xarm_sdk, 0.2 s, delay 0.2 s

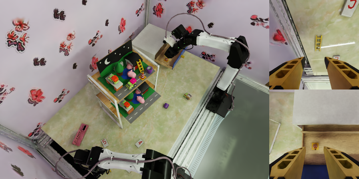R 418 -339 157, 52 3 -85, 7 -100 0, 43. L 310 452 84, 0 7 -100, -21 -98 -7, 50. Camera 119 448 1024, 31 -42 -86, -81 -59 0
right.set_servo_cartesian([418.5, -338.6, 156.5, 180.0, -31.5, 3.8])
right.set_gripper_position(389)
left.set_servo_cartesian([310.3, 452.0, 83.6, -176.2, 0.7, -11.9])
left.set_gripper_position(461)

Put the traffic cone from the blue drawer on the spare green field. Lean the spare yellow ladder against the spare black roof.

right.set_servo_cartesian([418.4, -338.5, 156.3, 180.0, -31.5, 3.8])
right.set_gripper_position(390)
left.set_servo_cartesian([311.7, 444.7, 62.3, -179.7, 0.3, -13.6])
left.set_gripper_position(464)
